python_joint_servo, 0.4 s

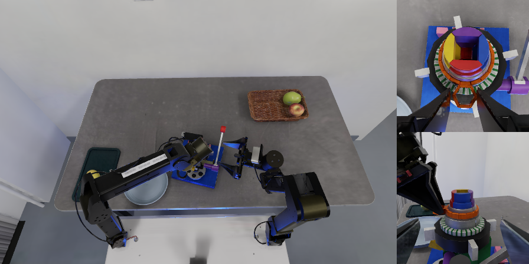R joints 6 88 20 81 -67 10, 275 -111 202, 27 96 8, 96 -27 -1, 83. L joints -58 97 89 -58 -24 -42, 265 4 189, 50 -9 -86, -20 -98 -1, 26. Camera -121 -34 986, 53 2 -85, -1 -100 -3
right.servo_j([0.104, 1.533, 0.355, 1.409, -1.176, 0.175])
right.gripper.move(0.083)
left.servo_j([-1.015, 1.699, 1.547, -1.017, -0.422, -0.727])
left.gripper.move(0.026)

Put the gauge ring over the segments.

right.gripper.move(0.084)
left.servo_j([-1.015, 1.698, 1.536, -1.005, -0.423, -0.727])
left.gripper.move(0.024)
